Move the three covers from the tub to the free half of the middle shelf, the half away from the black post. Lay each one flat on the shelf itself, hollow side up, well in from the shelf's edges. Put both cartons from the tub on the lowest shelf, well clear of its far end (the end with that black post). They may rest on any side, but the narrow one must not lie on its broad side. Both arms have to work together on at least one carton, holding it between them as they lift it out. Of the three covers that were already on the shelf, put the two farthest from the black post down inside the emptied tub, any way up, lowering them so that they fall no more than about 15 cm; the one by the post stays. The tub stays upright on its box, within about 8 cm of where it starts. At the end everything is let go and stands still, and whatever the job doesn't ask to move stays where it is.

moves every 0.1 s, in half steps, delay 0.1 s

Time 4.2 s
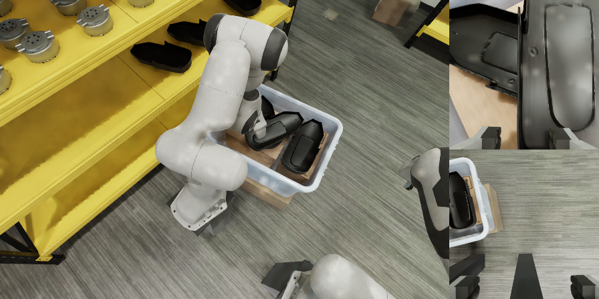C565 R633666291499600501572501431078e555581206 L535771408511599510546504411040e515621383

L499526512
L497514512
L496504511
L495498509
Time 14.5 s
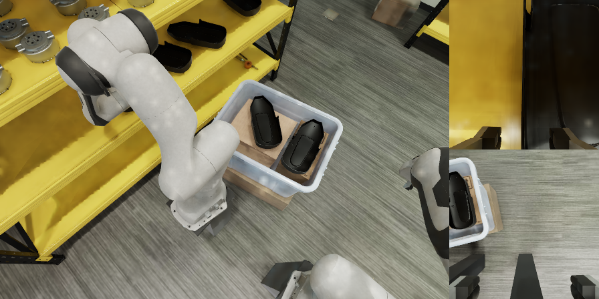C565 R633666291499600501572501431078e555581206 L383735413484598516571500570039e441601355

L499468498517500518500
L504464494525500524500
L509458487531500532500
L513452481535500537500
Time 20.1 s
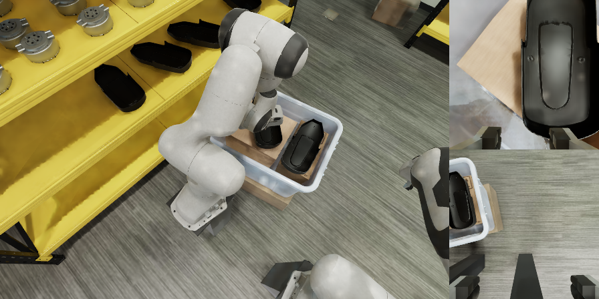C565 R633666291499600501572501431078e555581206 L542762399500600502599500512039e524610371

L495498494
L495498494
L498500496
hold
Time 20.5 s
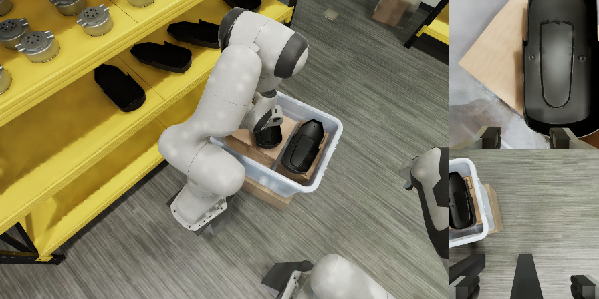C565 R633666291499600501572501431078e555581206 L542762398500600501599500512039e524610371

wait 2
L501520502
L501540502
L499570503501500502500
L499602503
L503616507
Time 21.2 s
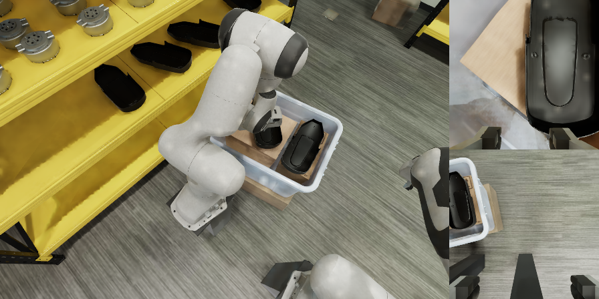C565 R633666291499600501572501431078e555581206 L540765397499600500599501512039e525613372

L506622513504502503500
L509614514
L510600515
L510586515506502499500
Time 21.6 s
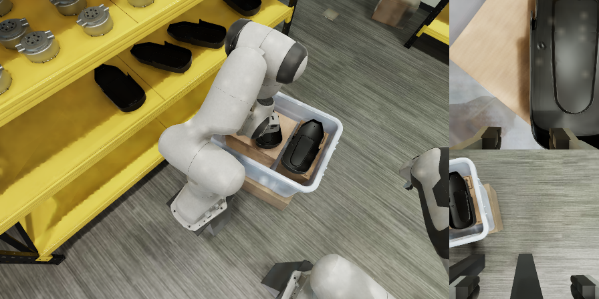C565 R633666291499600501572501431078e555581206 L540777396498600499599503512039e528623377

L510576515506502499500
L509558514506502499500
L509546514506502499500
L508534512506502499500
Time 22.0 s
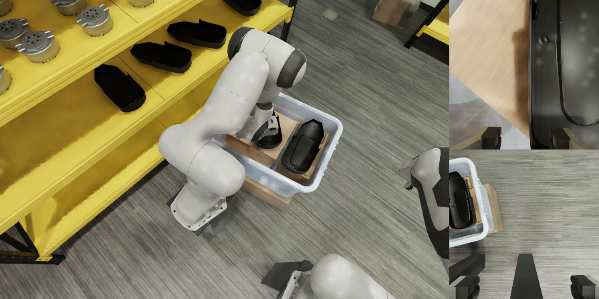C565 R633666291499600501572501431078e555581206 L540783397498600499599502512039e530629379

L507530510
L507528510
L506528508
L505526506
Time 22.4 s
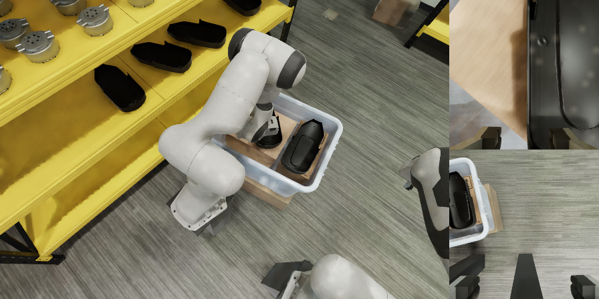C565 R633666291499600501572501431078e555581206 L541784398498600500599502512039e531631379

L504522505
L502514504
L501504502
L499496503
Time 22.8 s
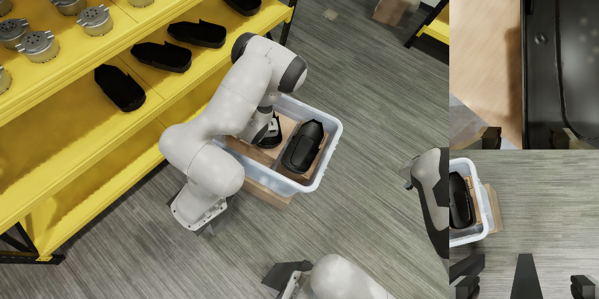C565 R633666291499600501572501431078e555581206 L541788398498600502599502511039e532634379

L498492501
L500492500
L499492498
L501492497
L501492497
L501492497
L501492497
L501492497
L498492496
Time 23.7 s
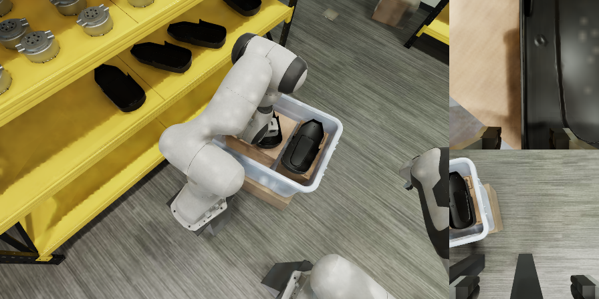C565 R633666291499600501572501431078e555581206 L541788399498600502599502511039e532634379

L498494496
L497496495
L497498493
L497498495498500501461
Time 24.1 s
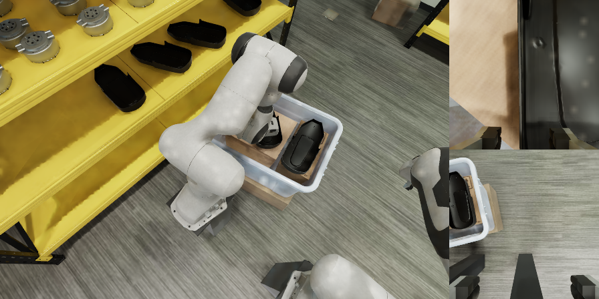C565 R633666291499600501572501431078e555581206 L541787399498600502599502511031e532634379

L498498496498500501461
L501498497498500501478
hold
hold
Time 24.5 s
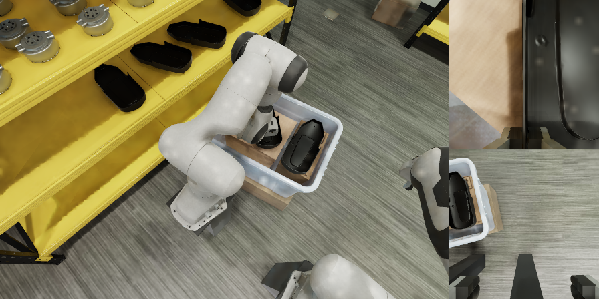C565 R633666291499600501572501431078e555581206 L541787398498600502599502511004e532633379

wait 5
L502486499
L500470500
L502440499499500498496
L501414502
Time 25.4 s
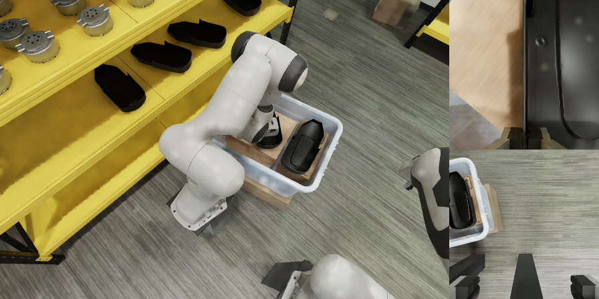C565 R633666291499600501572501431078e555581206 L541785398497600501599503511004e531630378

L500380500497500493496
L495354498495498489496
L489328492489500485496
L481312487484504481496
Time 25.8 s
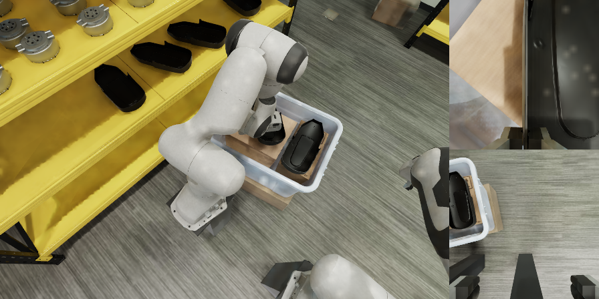C565 R633666291499600501572501431078e555581206 L543769397501600498599500514004e523615374

L450316511487506482496
L419326534493504486496
L381356563499498489496
L363382576503492492496
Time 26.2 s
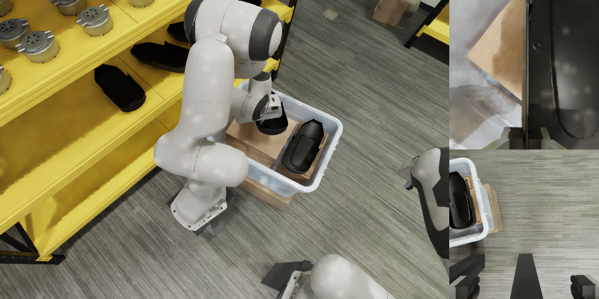C565 R633666291499600501572501431078e555581206 L535744401509599490599493515004e501596367

L360402582507490492496
L365412584510490493496
L369412584514490493496
L374410584517490494496
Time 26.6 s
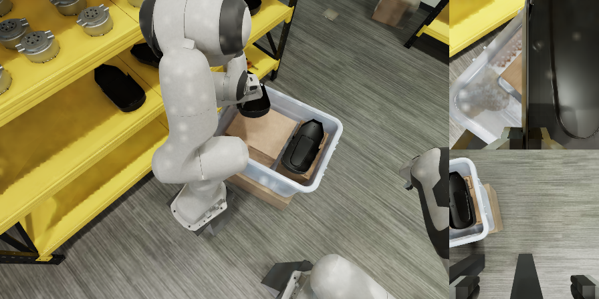C565 R633666291499600501572501431078e555581206 L513730412512599492597489521004e486586357

L375404586523490493496
L375398590528492493496
L365402570529492495496
L358408550527492496496
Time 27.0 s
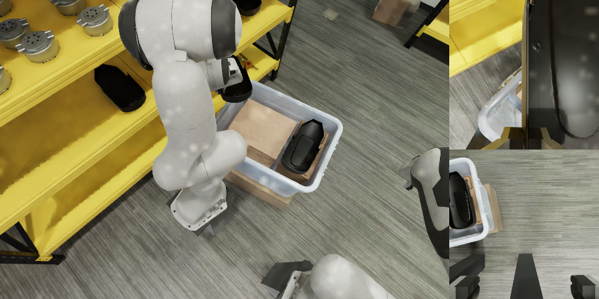C565 R633666291499600501572501431078e555581206 L490716423516599505595483526004e482581346

L352432501519490498496
L351452462511488499496
L346466431508486503496
L343470417506482504496
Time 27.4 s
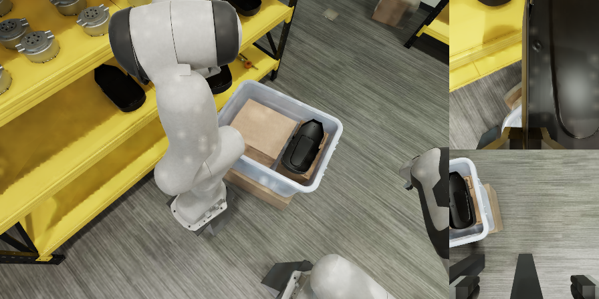C565 R633666291499600501572501431078e555581206 L471710420517598511593480531004e482578337

L345474407506480504496
L348478404506478504496
L353482399506478504496
L356486396504476503496
